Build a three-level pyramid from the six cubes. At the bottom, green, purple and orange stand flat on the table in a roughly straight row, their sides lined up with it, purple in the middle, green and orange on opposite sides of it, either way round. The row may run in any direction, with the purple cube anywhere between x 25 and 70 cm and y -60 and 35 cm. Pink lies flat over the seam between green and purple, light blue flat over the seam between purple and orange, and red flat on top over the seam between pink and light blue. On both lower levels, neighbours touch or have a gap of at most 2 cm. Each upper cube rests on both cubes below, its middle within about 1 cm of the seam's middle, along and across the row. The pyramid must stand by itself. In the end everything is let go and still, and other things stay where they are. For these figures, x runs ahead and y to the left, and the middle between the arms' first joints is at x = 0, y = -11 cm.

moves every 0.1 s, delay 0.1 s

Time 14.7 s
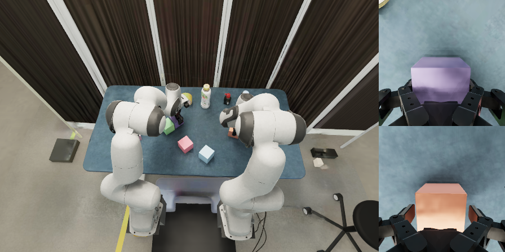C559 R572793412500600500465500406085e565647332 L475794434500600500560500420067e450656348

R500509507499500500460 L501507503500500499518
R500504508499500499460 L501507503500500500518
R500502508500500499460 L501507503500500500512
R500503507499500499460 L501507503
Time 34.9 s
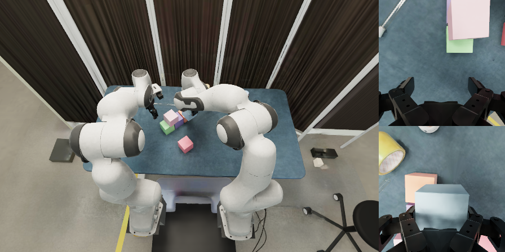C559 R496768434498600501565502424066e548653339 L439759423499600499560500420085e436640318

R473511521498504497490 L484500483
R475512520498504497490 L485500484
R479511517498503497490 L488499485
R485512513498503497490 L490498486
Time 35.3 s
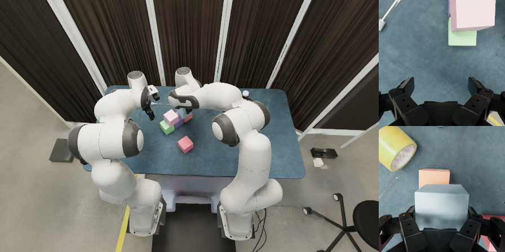C559 R488769438498600501563502422066e545657344 L434760421500600499560500420085e436640317

R490512509498503497490 L493498486
R494513506499503497490 L494498487
R496512504499502497490 L494498487
R497512503499502497490 L494498488
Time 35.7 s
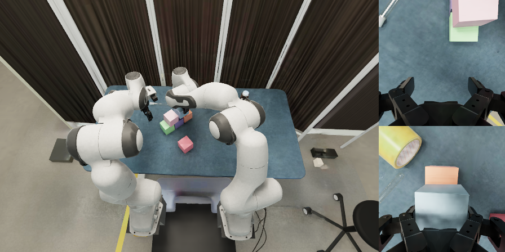C559 R484772440498600500562501422066e543660347 L432760420500600499560500420085e435640317

R496511503499502498490 L494498488
R496511504500502498490 L495498488
R497509504500502498490 L496498488
R498507505 L498497488
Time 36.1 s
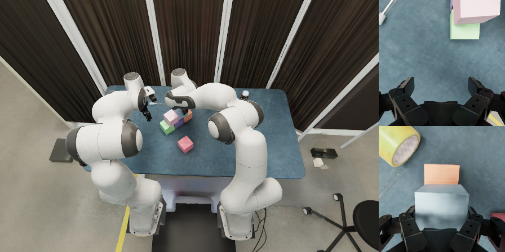C559 R483775440498600499562500421066e542662348 L430760420500600499560500420085e435639317

R499505505 L499497489
R500504505 L499497489
R500503505 L500497489
R500503505 L500497489
R500504505 L499497490
R500504504 L499497490
R500504504 L499497490
R500504504 L499497490
R500504504 L499497490
R500504504 L500497490
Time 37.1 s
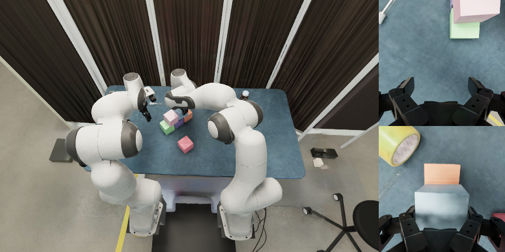C559 R483775440499600499561500421066e541662348 L430760419500600499560500420085e435639316

R499504504 L500498493
R499503503 L501499495
R500501502 L501500498
hold
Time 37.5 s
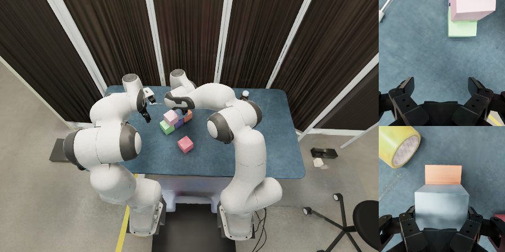C559 R483776441500600500561500420066e541663349 L430760417500600500560500420085e435639313

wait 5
R500500497
R499501495
R498501496
R499502496
R500502497
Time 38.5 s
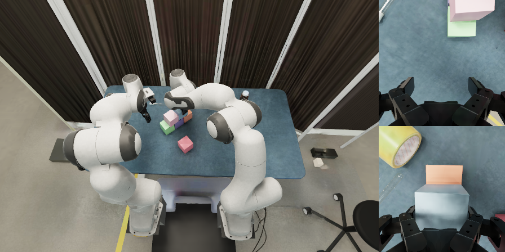C559 R482776441500600500560500420066e541663349 L430760417500600500560500420085e435639313

R501503497
R501502498
R501502498
R501501498500500500519
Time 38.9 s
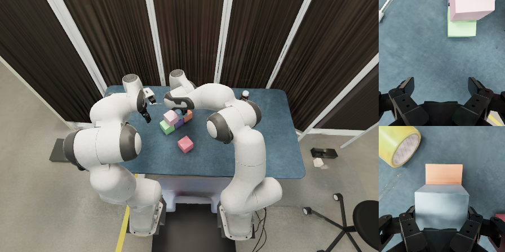C559 R482777441500600500560500420066e541664349 L430760417500600500560500420085e435639313

R501501498500500500519
R501501498500500500519
R501501498500500500513
R501501498500499500505
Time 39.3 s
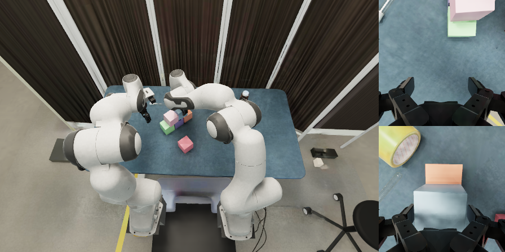C559 R482777441500600500560500420082e541664349 L430760417500600500560500420085e435639313

hold
hold
hold
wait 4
R500477500
